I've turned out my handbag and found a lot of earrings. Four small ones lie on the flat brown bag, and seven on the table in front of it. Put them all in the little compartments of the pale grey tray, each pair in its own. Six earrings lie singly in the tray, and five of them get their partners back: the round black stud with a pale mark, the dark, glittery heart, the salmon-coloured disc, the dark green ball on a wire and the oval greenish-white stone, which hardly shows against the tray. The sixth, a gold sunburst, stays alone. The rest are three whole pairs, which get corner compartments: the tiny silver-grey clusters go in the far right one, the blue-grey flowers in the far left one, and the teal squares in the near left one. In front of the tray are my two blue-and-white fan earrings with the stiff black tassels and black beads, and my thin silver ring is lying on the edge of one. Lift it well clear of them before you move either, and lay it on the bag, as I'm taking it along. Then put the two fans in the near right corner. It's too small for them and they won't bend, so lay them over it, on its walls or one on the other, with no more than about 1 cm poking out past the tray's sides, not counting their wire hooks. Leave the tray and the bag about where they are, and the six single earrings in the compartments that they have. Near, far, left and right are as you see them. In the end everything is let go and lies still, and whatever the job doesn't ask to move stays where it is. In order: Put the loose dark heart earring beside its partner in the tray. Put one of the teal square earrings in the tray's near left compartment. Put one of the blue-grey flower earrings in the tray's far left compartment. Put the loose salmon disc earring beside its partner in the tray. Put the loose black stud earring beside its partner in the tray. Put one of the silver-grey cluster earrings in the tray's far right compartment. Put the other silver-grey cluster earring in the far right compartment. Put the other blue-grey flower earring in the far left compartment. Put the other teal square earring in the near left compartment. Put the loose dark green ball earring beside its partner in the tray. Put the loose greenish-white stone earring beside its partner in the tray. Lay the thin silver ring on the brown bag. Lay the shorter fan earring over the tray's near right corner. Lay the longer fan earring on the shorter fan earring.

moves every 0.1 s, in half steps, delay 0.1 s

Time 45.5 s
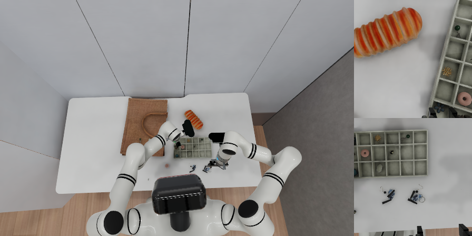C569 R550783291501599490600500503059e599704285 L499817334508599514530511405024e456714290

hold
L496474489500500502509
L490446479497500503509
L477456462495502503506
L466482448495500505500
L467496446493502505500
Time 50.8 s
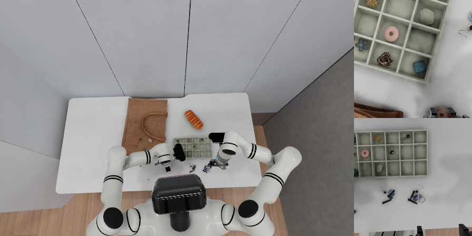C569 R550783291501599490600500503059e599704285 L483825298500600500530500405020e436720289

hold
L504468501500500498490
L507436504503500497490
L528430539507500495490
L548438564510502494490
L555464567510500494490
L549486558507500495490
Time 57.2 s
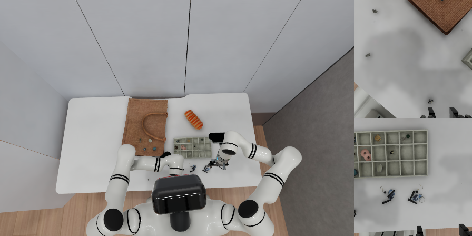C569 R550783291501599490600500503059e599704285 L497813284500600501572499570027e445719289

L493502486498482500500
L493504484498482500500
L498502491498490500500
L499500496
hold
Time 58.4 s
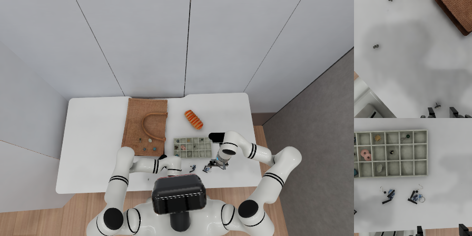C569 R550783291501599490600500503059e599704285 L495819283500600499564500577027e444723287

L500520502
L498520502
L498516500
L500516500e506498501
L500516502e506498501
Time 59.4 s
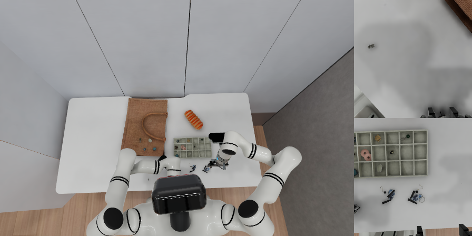C569 R550783291501599490600500503059e599704285 L494825283500600500563500577016e444724286

L500500500500500500485
L500500500500500500489
L500500500500500500489
L500500502500500500489
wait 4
L502476502502508500490
L502452502504514499490
L510444512507526497490
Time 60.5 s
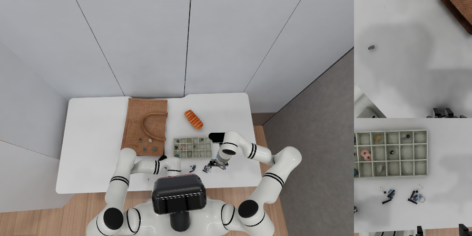C569 R550783291501599490600500503059e599704285 L495821283500600501567499574012e445722287

L512450521509534498490
L522462531511536496490
L527472537511536498490
L532484542511536498490
L535492544511536496490
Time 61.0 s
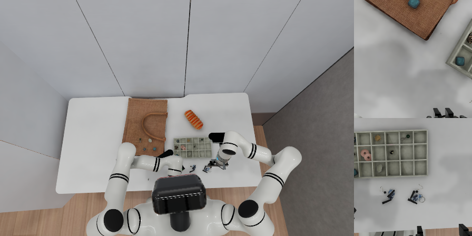C569 R550783291501599490600500503059e599704285 L499813289504600508586493551012e446716291

L534496542511534496490
L532496542511534498490
L533498544509536498490
L536498543509536496490
L534498542511534496490
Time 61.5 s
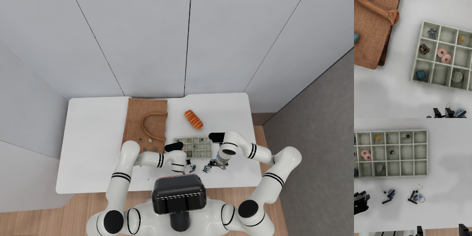C569 R550783291501599490600500503059e599704285 L508812300510598514597487519012e450712292

L532498540511534498490
L534498542509534498490
L536500541509534496490
L534498540509534496490
L535498538509534496490
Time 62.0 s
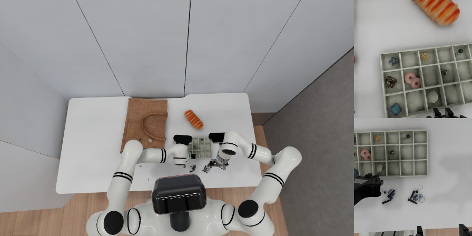C569 R550783291501599490600500503059e599704285 L517811312519596518597484481012e453710293

L536500541509534496490
L536500541509534496490
L522500523505516497490
L519502518504514499490
L522506519506522499490
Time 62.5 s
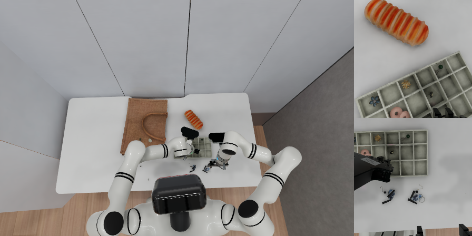C569 R550783291501599490600500503059e599704285 L523812320525595519589485458012e455710292

L524506522505518497490
L516504512502510498490
L511508506500506498490
L510512502502508498490
L506516501500506498490
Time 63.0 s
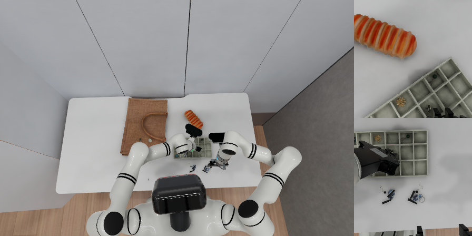C569 R550783291501599490600500503059e599704285 L527813324529594519583485446012e458712291

L504516501500508500490
L505514503500504500490
L506510499
L505508497500502498514
L504506499500502498507
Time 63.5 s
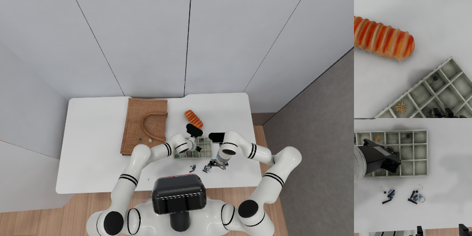C569 R550783291501599490600500503059e599704285 L528816325530593519580485442013e460714289

L500506498e506496501
L501504496
hold
hold
hold
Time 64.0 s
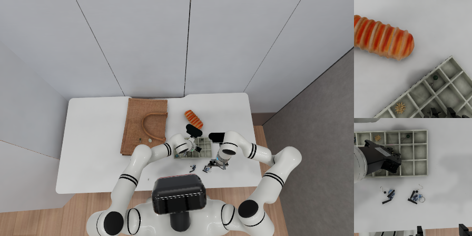C569 R550783291501599490600500503059e599704285 L528817325531593518580485442019e459713290

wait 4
L487470495499502504500
L471440492499502506500
L448454493500506508500
L431482487498508508500
L427496480496506507500
L426498482496504507500
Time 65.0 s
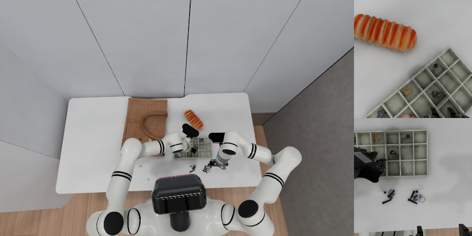C569 R550783291501599490600500503059e599704285 L516809320526595515578488439019e449706295

L424502482496504509500e440504501
L426504482498504510500e441510498
L427504478496504507500
L427502476496504507500
L425504480496502507500
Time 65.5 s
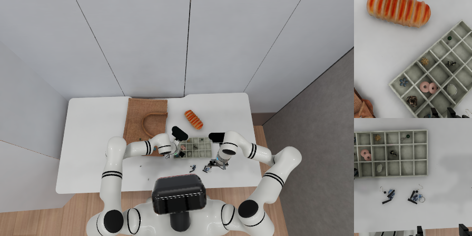C569 R550783291501599490600500503059e599704285 L501809315521597511576491436019e436705295

L427504480496504507500
L425504480496504509500e446508486
L429502478496504509500e447510482
L429504477496504507500
L427504478496504507500
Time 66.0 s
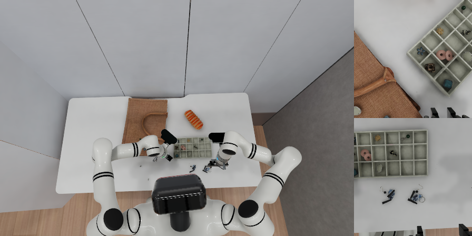C569 R550783291501599490600500503059e599704285 L483809309515599507573494432019e424705293

L425504480496504507500
L427504478496504507500
L427506476496504507500e453506473
L429506477496504507500e453512471
L427510476496502509500
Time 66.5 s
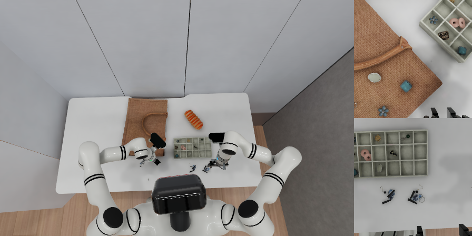C569 R550783291501599490600500503059e599704285 L466810304509600504570497429019e413703288

L429510477496504509500
L437510480496504507500
L456508486e472508478
L466506488499500504500e476514476
L468506487
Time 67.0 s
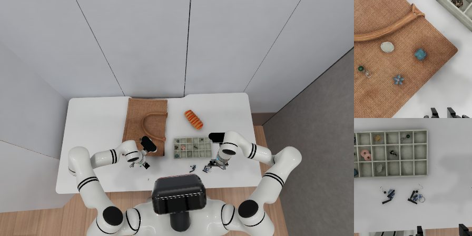C569 R550783291501599490600500503059e599704285 L451812299503600502568499427019e405703283

L470506487497502503500
L475504493
L481504494
L481504494500500502500
L483504494
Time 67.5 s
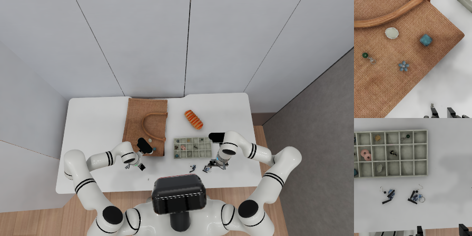C569 R550783291501599490600500503059e599704285 L446813297501600500567499426019e401703280

L485504495500502502500e490512488
L485504495e490512488
L489504494
L495502497
hold
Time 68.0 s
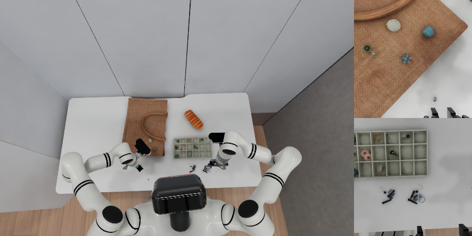C569 R550783291501599490600500503059e599704285 L443813296500600500566500425019e400705278

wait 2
L503522503500496502500
L507538506500494502500
L508540502498494500500
L504524501
L502520500
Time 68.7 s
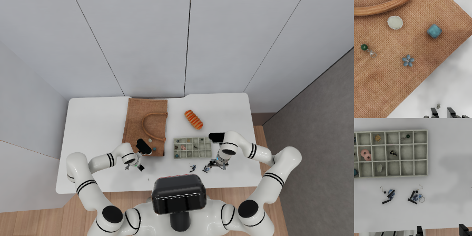C569 R550783291501599490600500503059e599704285 L443820297500600500569500428019e402709278

L502522500e504526491
L502522498e504526489
L501518496500496500500
L500516498
L500516500
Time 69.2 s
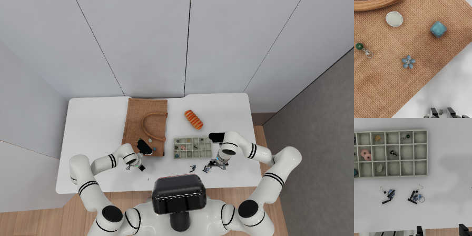C569 R550783291501599490600500503059e599704285 L444824298500600500570500429019e403713277

L500512498
L500508498
L500508498500500500481
L500508498500500500481
L498506498500500502491
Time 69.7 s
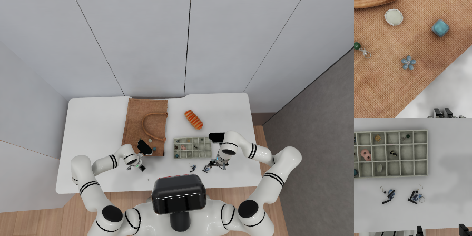C569 R550783291501599490600500503059e599704285 L444826298500600500570500429006e404715277

L498504498500500502495
L500504498498500500495
L500504498498500500495
hold
hold
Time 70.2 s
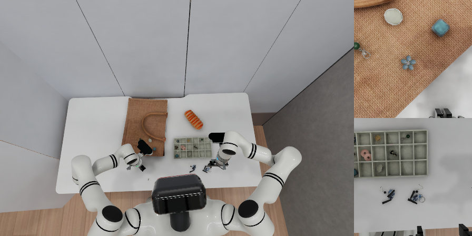C569 R550783291501599490600500503059e599704285 L444826298500600500570500429006e404714277

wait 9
L502470500503500497495
L508436502505500495495
L537428516510500490495
L567438529513500486495
L577464531512502484495
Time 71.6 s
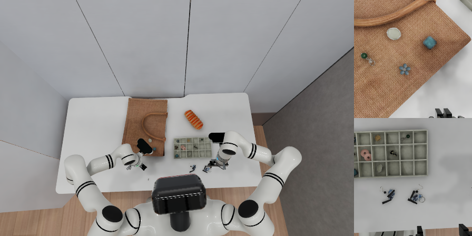C569 R550783291501599490600500503059e599704285 L450815299506600505571499429006e401710277

L569488529511504488495
L570498525508502490495
L550498517506500493495e518524502
L550498517506500491495e518526500
L557502519506500491495
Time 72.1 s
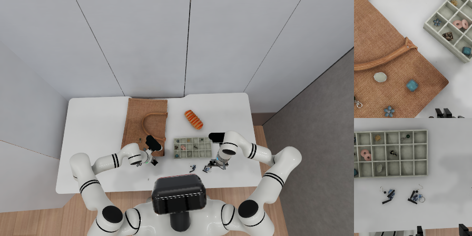C569 R550783291501599490600500503059e599704285 L466812306516598513570498428006e406713279

L571500523508500490495
L548498516506502493495
L548498514506502491495
L558500523508500490495
L576498527509500488495
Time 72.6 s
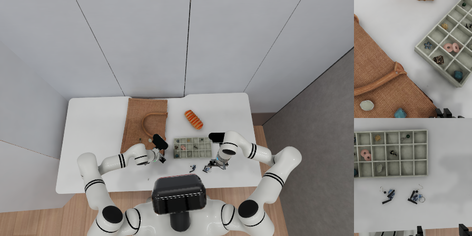C569 R550783291501599490600500503059e599704285 L481812312524595520569497428006e412719280

L550498515504500493495
L548498514506502493495e525524497
L558500523508500491495e532530495
L571500522507500487495
L546500512504500493495
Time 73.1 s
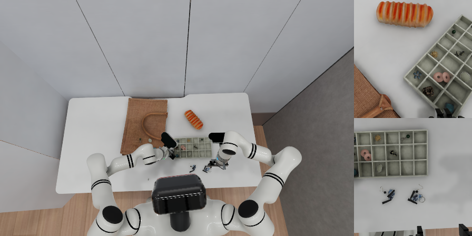C569 R550783291501599490600500503059e599704285 L496812317532591525569496428006e419724280

L548498514506500493495
L561500521508500491495
L575498524509502488495
L548498514506502491495
L546498514506500493495
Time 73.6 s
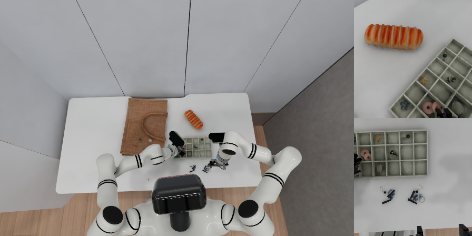C569 R550783291501599490600500503059e599704285 L508811321538587530568495427006e427728281

L558500523508500491495
L577496523509502488495
L548498513506502493495
L548498514506500493495
L558500523508500491495
